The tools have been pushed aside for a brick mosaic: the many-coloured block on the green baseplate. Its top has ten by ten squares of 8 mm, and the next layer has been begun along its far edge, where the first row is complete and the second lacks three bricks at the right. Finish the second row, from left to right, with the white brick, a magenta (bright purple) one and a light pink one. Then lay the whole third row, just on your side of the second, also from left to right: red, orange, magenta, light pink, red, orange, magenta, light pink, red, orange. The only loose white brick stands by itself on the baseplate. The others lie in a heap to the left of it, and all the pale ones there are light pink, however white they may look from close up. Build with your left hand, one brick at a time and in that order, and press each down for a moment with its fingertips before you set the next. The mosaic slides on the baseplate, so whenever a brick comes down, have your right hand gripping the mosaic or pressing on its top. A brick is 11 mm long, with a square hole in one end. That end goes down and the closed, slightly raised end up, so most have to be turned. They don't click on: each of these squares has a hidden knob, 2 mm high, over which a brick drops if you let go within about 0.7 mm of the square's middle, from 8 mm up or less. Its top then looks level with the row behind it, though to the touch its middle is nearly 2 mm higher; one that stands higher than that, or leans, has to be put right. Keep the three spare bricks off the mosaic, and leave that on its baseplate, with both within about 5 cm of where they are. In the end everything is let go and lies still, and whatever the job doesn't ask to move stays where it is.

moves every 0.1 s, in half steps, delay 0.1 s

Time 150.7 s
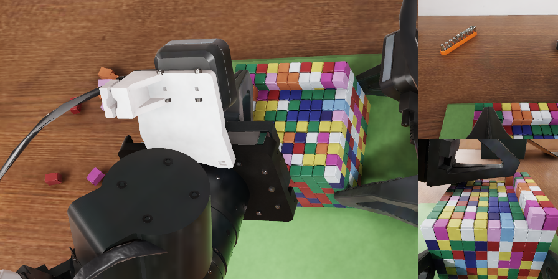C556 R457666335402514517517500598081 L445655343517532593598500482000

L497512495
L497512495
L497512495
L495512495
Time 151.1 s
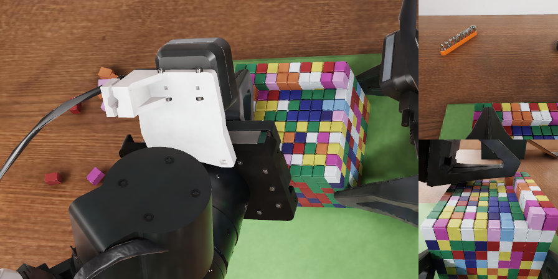C556 R457666335402514517517500598081 L445655343517532593598500482000

L495510495
L501468496505500495500
L506426499511500485500
L505412497511500485500
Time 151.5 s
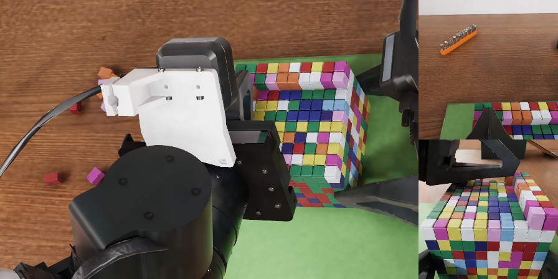C556 R457666335402514517517500598081 L445654343517533593598500482000

L505412495507500486500
L496444499497500495500
L491464504487498497500
L486478511475498497500
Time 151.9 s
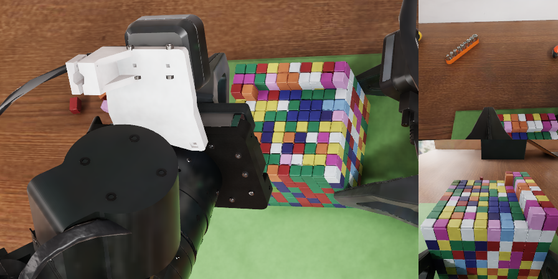C556 R457666335402514517517500598081 L442647341515538591598504482000

L483480516468498493500
L488476519465498489500
L492478518462498488500
L494480518462498488500
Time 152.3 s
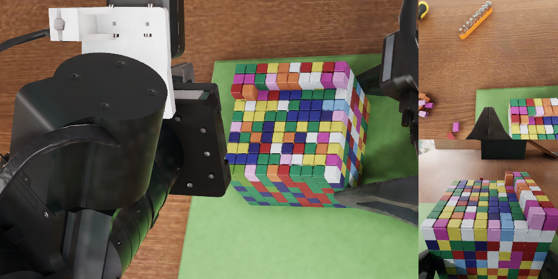C556 R457666335402514517517500598081 L436649342508558581598509483000

L494478520462498486500
L496478519462498486500
L498484519461498488500
L502498516457498491500
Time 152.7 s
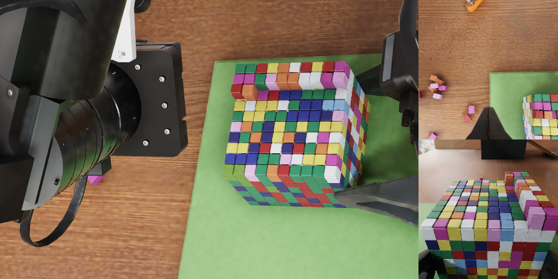C556 R457666335402514517517500598081 L430649344504580560599506485000

L502504516457498493500
L503508516459498493500
L503510516462498494500
L503514514460500497500
